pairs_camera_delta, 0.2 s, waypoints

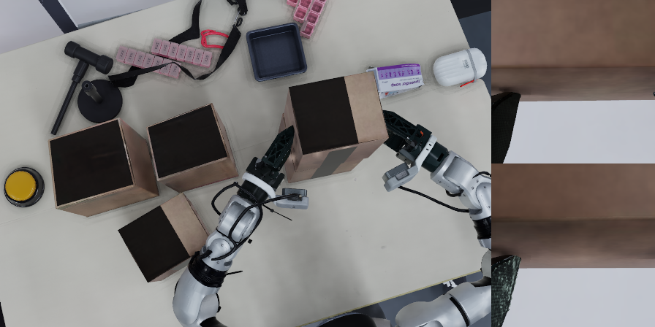R 225 -75 1254, -83 -55 11, -2 -17 -99, 82. L 75 -45 1247, 54 -83 14, 2 17 98, 82. Camera 1547, 0 -15 -99

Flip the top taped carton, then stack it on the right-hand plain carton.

R: position x=-13 y=+18 z=-23 rotation rx=-0.7 ry=-1.5 rz=-6.7 | L: position x=+20 y=+16 z=-22 rotation rx=-0.2 ry=+0.7 rz=+4.9
